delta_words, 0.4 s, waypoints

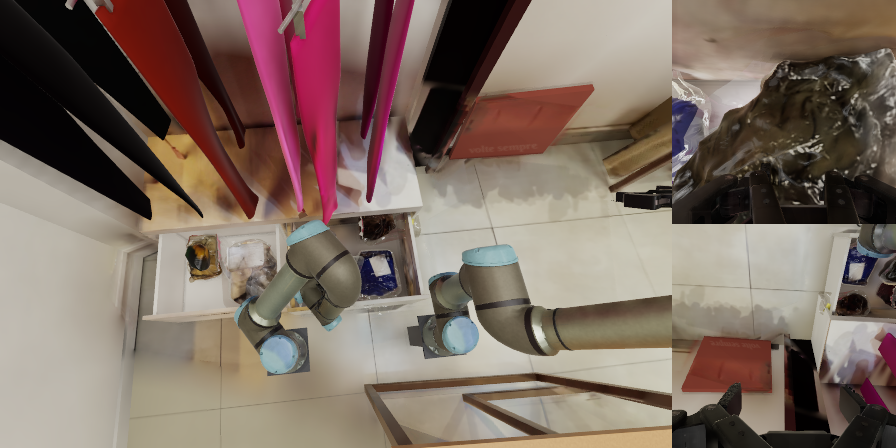R 660 661 294, -4 88 48, -99 2 -14, 88. L -41 1524 234, -1 100 0, -100 -1 -9, 39. Camera 1764, 0 95 32, 100 0 0

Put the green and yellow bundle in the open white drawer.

L left 43 up 61 away 2 tipaway 0 open 42
